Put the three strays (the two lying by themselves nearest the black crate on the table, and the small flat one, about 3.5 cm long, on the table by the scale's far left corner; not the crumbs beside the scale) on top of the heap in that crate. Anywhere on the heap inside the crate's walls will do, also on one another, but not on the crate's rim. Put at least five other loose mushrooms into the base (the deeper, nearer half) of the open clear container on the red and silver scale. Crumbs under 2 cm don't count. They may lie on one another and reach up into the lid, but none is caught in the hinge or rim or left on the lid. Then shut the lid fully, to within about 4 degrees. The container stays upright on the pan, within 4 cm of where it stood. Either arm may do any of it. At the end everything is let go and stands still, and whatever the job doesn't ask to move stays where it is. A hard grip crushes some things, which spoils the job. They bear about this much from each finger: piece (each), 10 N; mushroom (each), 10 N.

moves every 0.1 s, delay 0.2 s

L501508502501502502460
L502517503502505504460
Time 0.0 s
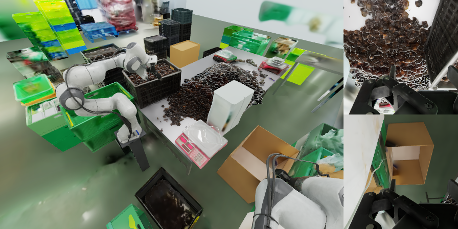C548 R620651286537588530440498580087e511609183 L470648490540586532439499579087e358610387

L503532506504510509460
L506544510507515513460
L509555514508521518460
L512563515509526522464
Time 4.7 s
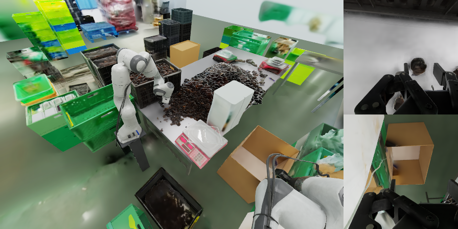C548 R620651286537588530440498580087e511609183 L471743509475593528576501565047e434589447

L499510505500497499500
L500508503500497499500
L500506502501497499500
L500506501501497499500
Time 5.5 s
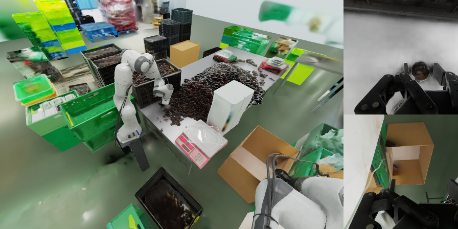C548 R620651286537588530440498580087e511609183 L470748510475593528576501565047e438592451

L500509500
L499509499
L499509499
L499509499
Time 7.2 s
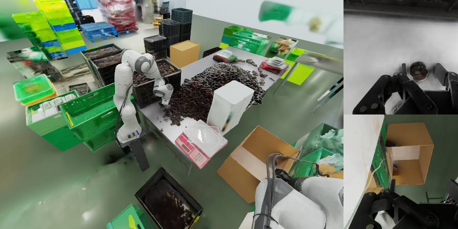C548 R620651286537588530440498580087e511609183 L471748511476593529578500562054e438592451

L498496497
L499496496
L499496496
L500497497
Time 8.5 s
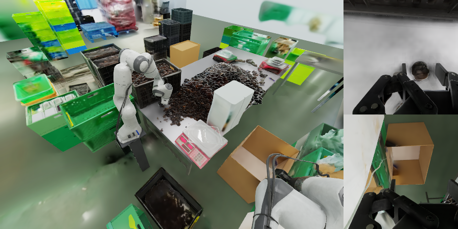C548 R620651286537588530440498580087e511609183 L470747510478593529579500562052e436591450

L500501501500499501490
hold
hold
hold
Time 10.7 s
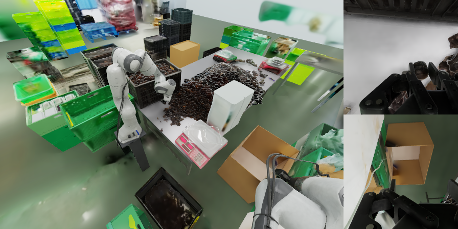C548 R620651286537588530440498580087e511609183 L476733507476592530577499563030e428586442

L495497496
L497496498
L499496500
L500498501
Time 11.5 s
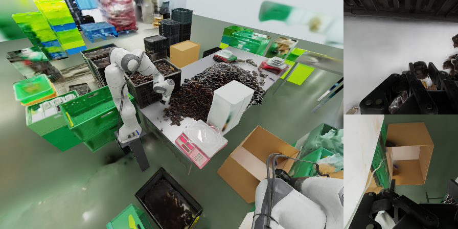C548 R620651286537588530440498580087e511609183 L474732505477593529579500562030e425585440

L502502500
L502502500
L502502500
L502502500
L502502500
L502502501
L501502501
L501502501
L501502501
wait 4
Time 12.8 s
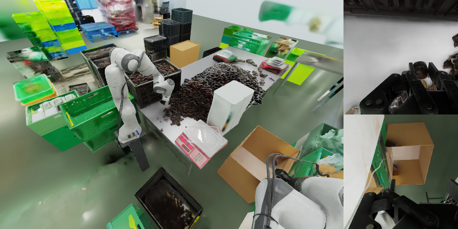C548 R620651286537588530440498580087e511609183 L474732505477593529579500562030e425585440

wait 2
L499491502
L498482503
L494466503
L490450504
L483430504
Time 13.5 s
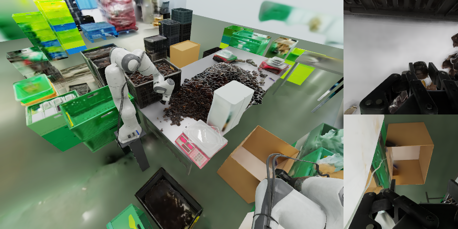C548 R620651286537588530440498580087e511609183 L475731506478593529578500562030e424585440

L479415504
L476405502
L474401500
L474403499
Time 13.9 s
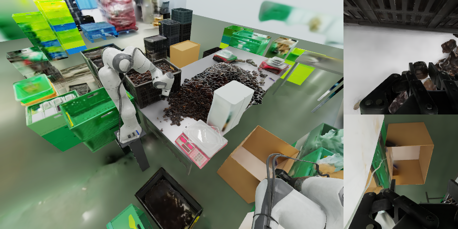C548 R620651286537588530440498580087e511609183 L474719508477593528578500563030e416583434

L474406498
L473415500
L473422503
L467438513
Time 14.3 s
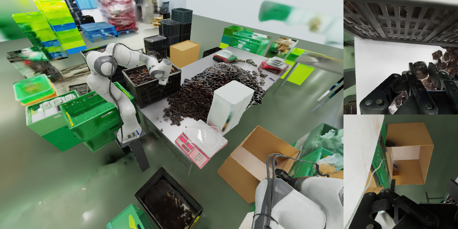C548 R620651286537588530440498580087e511609183 L468688511478593530578498562030e396582421

L462450522
L454468535
L448480545499499503500
L445489550500499504500
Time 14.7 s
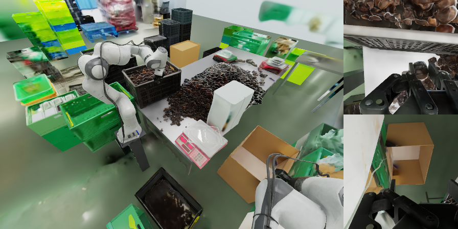C548 R620651286537588530440498580087e511609183 L461670516480593530579497562030e388584416

L447494551501500504500
L457504547501501504500
L464513543502501504500
L475523532502501504500
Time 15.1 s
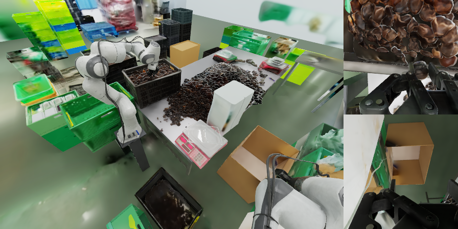C548 R620651286537588530440498580087e511609183 L447668529480594528578498563030e387584417

L482529524502501504500
L489529515501501504500
L492528508501501504500
L492521504502501504500
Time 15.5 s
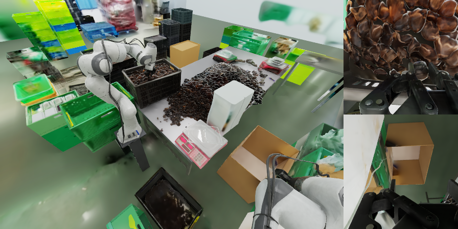C548 R620651286537588530440498580087e511609183 L441674537480594528578498563030e390583421

L492516503502501503500
L492508502502500502500
L492504502503500502500
L492501502503500502500
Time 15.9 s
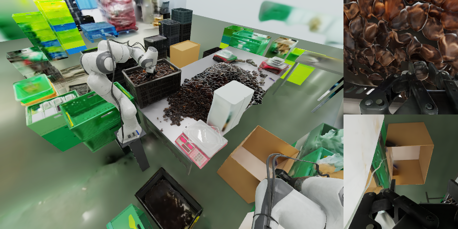C548 R620651286537588530440498580087e511609183 L441681538478594527579500562030e393583424

L492500501503500502500
L492500501
L492500501
L494500500
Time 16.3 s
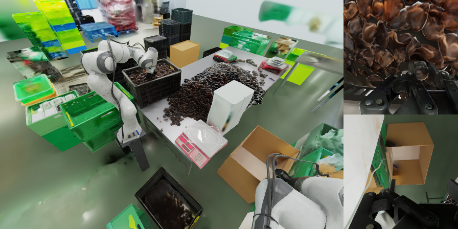C548 R620651286537588530440498580087e511609183 L440681539478594528579500562030e393583424

L496499499
L499498498
L500497497
L501497498
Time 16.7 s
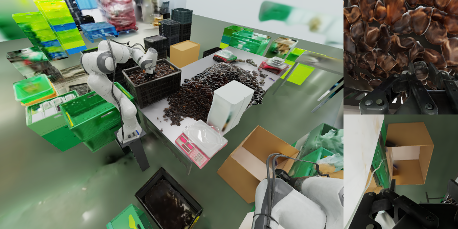C548 R620651286537588530440498580087e511609183 L439682540476593529579501562030e393583424

L500498498
hold
hold
hold
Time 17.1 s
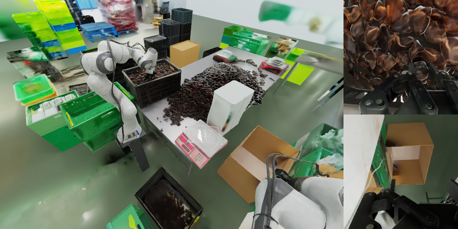C548 R620651286537588530440498580087e511609183 L439681539477593530579500562030e393583424

hold
hold
hold
L500500500499500500510
L500500500499500500510
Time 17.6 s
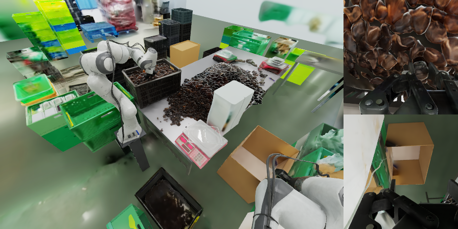C548 R620651286537588530440498580087e511609183 L439681539477593530579500562030e393583423

L500500500499500500508
hold
hold
hold
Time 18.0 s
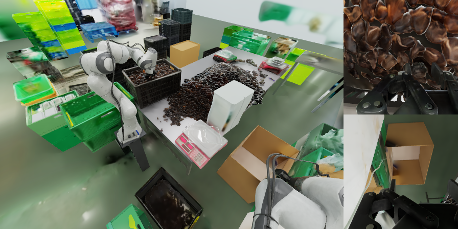C548 R620651286537588530440498580087e511609183 L439681539477593530579500562041e393583423

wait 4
L500492500
L500483500
L504469498
L508458495
L519457487501499500500
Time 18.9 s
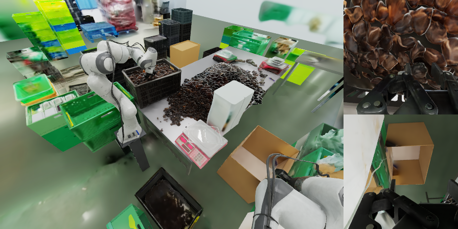C548 R620651286537588530440498580087e511609183 L438680539477593529578500562041e392583423

L529462479501498501500
L542475468501494502500
L552486461501491502500
L560498458501487503500
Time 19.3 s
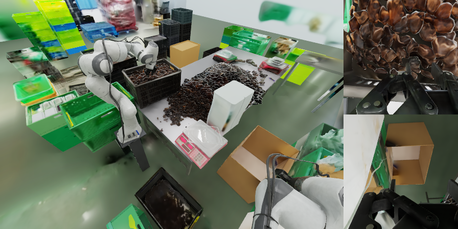C548 R620651286537588530440498580087e511609183 L443669535477593529578500563041e391583420

L564505458501485504500
L561519470502484505500
L557530481502483506500
L550548497502482507500
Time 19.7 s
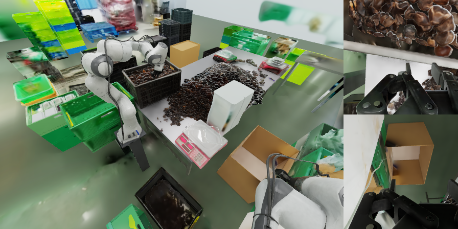C548 R620651286537588530440498580087e511609183 L460667521473592527572501570041e394583421

L545562508502480508500
L541573518503479508500
L542579524504479508500
L544583527505480507500
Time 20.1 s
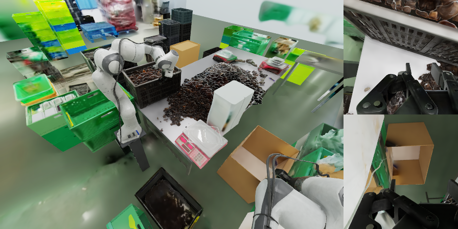C548 R620651286537588530440498580087e511609183 L472677517465591524561503579041e406582427

L545584528506481506500
L545583528506482506500
L544581527506483505500
L541573525506486504500
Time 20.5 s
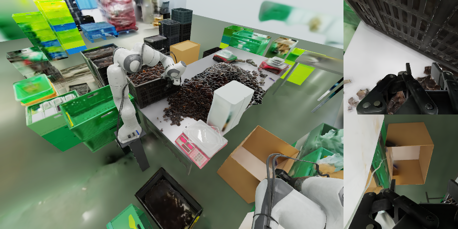C548 R620651286537588530440498580087e511609183 L481703522452586518543505590041e431588443

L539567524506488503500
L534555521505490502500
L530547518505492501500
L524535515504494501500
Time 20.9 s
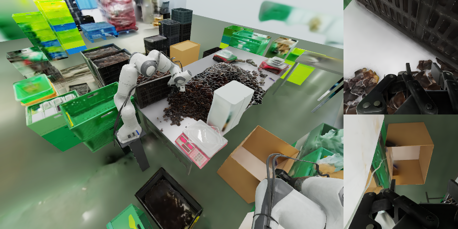C548 R620651286537588530440498580087e511609183 L490723527445582515530504595041e450600454

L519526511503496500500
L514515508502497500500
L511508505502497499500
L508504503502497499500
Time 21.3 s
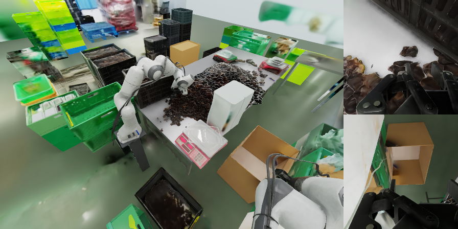C548 R620651286537588530440498580087e511609183 L495733530443581514526502596041e458609458

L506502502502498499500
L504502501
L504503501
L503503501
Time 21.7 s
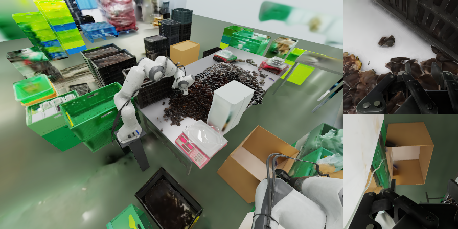C548 R620651286537588530440498580087e511609183 L496734531443581514526501597041e459610459

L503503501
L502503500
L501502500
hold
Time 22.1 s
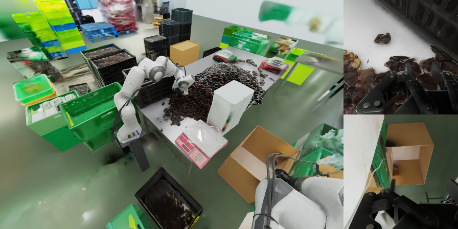C548 R620651286537588530440498580087e511609183 L497735531443581514524500597041e459611459

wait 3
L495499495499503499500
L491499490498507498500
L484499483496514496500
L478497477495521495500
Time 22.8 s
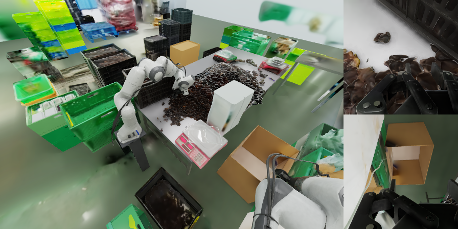C548 R620651286537588530440498580087e511609183 L497735531443581514524500597041e459611459

L471493472495528494500
L467489467495533493500
L464487463495536493500
L463487461496537493500
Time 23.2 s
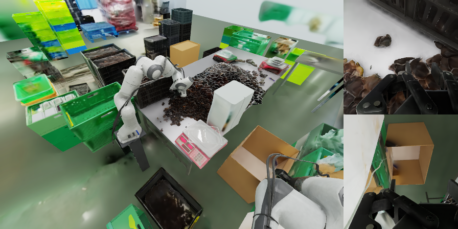C548 R620651286537588530440498580087e511609183 L495737528449583521541502591041e455606457

L463488460496537494500
L463489460497536495500
L465490462498531496500
L468491464498527497500
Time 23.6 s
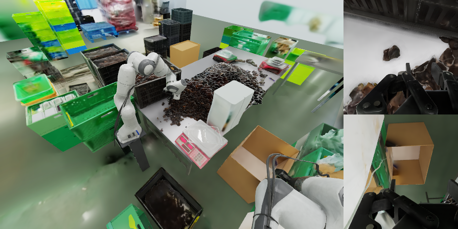C548 R620651286537588530440498580087e511609183 L487736521462586534569502573041e445595450

L473491469498521497500
L478492474499517498500
L484493481499512498500
L489494486499508498500
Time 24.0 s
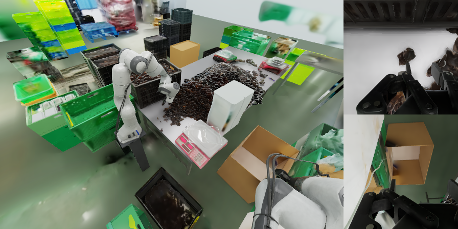C548 R620651286537588530440498580087e511609183 L480735514472587541584501555041e435589445

L492496489499506498500
L494497492499505498500
L494497492499504498500
L494497492498504498500
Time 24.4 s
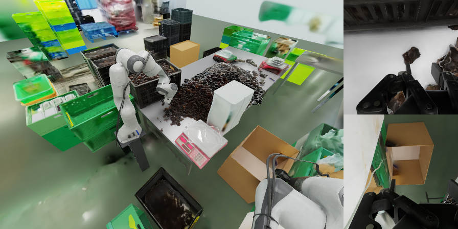C548 R620651286537588530440498580087e511609183 L478734511474587543586501550041e432588444

L494497493499503499500
L495497496
L497497498
hold
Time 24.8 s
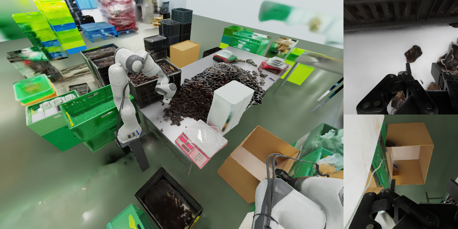C548 R620651286537588530440498580087e511609183 L478734510476587543587500548041e431587443

hold
L501501501
L501502501
L501502501
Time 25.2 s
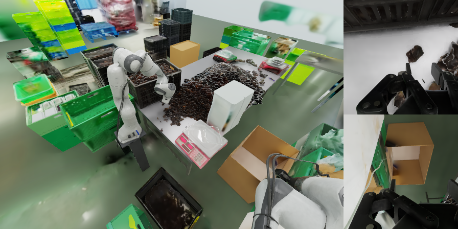C548 R620651286537588530440498580087e511609183 L477733509477587543588500547041e429586442

L501502501
L501502501
L501502501
L501502501
L501502501
L501502501
L501502501
L501502501
L502502501
L502501502
L502500502
L502500501
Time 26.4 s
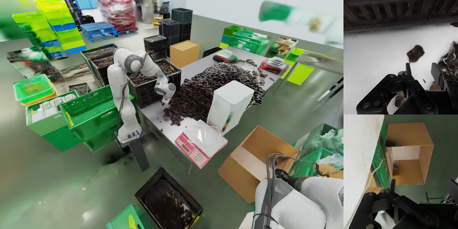C548 R620651286537588530440498580087e511609183 L476733509477587543588500547041e429586442

hold
hold
hold
hold
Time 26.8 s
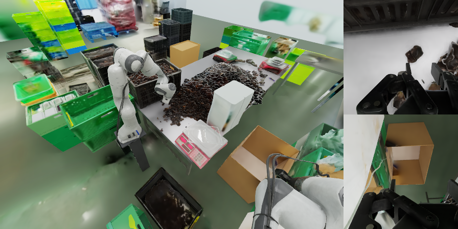C548 R620651286537588530440498580087e511609183 L477733510477587543588500547041e430587442

L497505505500500499517
L494510512500501499517
L491518518500501499514
L489524522
L490528521
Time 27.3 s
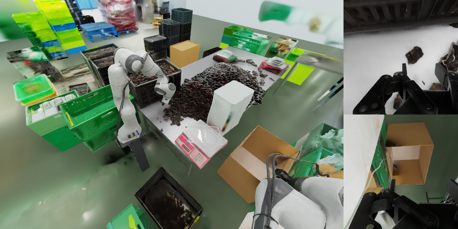C548 R620651286537588530440498580087e511609183 L476734511477587543589500546055e430587443

L493529518
L496526514
L498522512
L499517509
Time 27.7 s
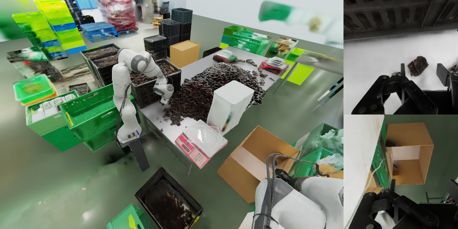C548 R620651286537588530440498580087e511609183 L472741516477587543589501546058e435590449

L500513508
L500507506
L501504504
L501501503
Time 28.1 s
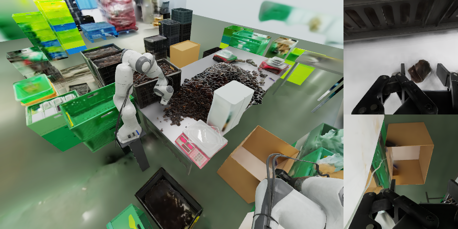C548 R620651286537588530440498580087e511609183 L472746518477587543589501546058e439593452

L501500502
hold
hold
hold
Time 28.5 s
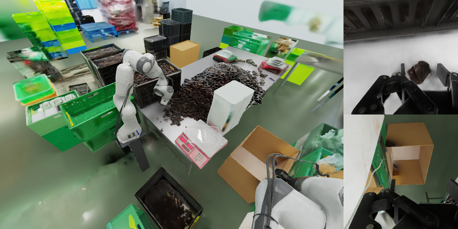C548 R620651286537588530440498580087e511609183 L472747519477587543589501546058e439594453

L500500501500500500494
L500501500500500500494
L500501500500500500495
hold
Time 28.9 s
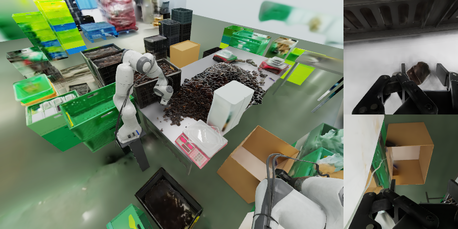C548 R620651286537588530440498580087e511609183 L472747520478587543589500546053e439594453

hold
hold
L501500500500500500490
L501500500500500500490
L501500500500500500493
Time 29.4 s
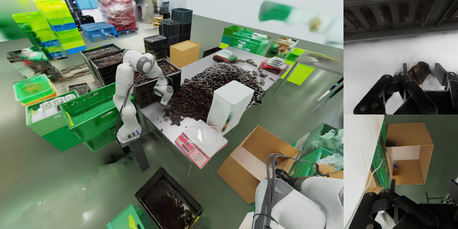C548 R620651286537588530440498580087e511609183 L472747519478587543589500546050e439594453

hold
hold
hold
hold
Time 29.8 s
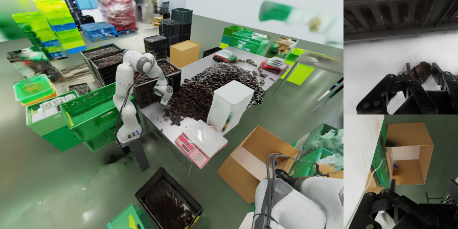C548 R620651286537588530440498580087e511609183 L472747519478588543589500546041e439594453

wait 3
L500499499
L501497498
L502493496
L503489494
L505480490
L507471485
L507459480
L504449476
L497457478
L491468482500501503500
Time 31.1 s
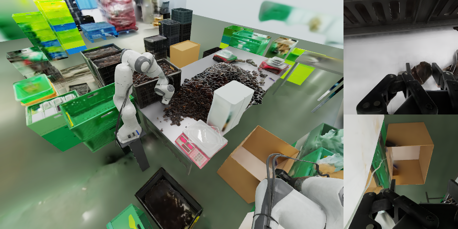C548 R620651286537588530440498580087e511609183 L476744518480588542588498547041e438592451

L486480486500500503500
L484489489499500504500
L486493490499500504500
L487493492499500504500
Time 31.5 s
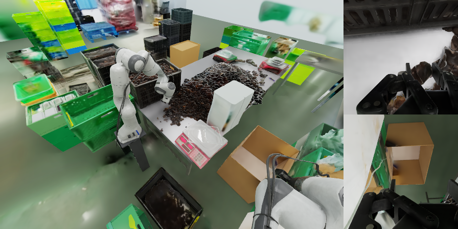C548 R620651286537588530440498580087e511609183 L479735515481588544589497546041e432588445

L490493493
L494493495
L498495497
L500497499
